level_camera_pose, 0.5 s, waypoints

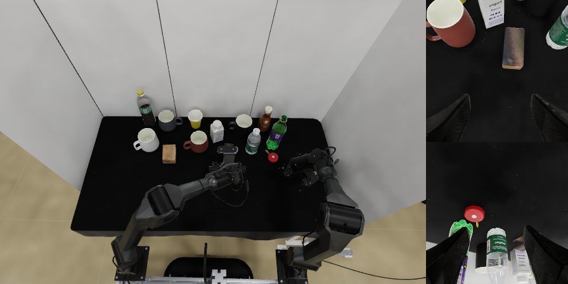R 331 929 447, -26 91 31, -79 -2 -61, 64. L 70 926 444, -6 85 52, 100 5 3, 73. Camera 1064, 2 85 52, 100 -2 0
R583732362474591531421498439064 L517731361494585552600505503073

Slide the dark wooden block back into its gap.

L519730361496585553600503503073
